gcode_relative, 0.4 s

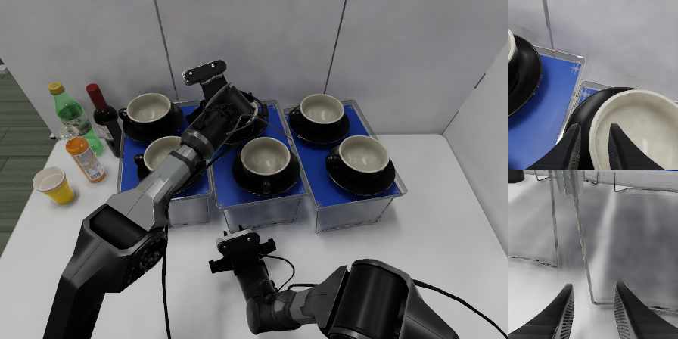R 340 58 52, 88 33 -35, 36 -93 0, 29. L 565 99 233, 73 23 -65, 38 -92 10, 21. Camera 1 8 732, 61 0 -79, 0 -100 0

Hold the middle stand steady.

T1 G91 G1 X-0.2 Y0.0 Z0.0 A0.0 B0.0 C0.0 S29.4
T2 G91 G1 X0.0 Y0.6 Z-0.4 A0.0 B0.0 C0.0 S21.6
